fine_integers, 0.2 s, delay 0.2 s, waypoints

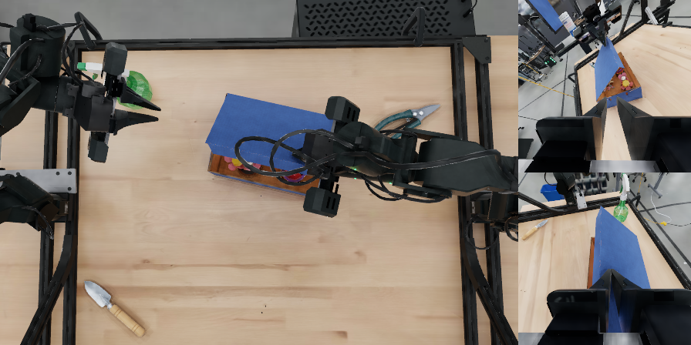R 91 -56 197, 17 69 -70, 97 -24 0, 0. L 161 194 220, -9 -86 -51, -85 33 -41, 14. Camera -1 -3 847, 9 2 -100, 0 -100 -2
9102,-5642,19666,-19862,-15632,-8349,0,16071,19440,21964,10958,-20566,11083,1370

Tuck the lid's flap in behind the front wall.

7011,-5157,16674,-19813,-15697,-8247,0,15971,20853,21647,13336,-18644,8361,1397
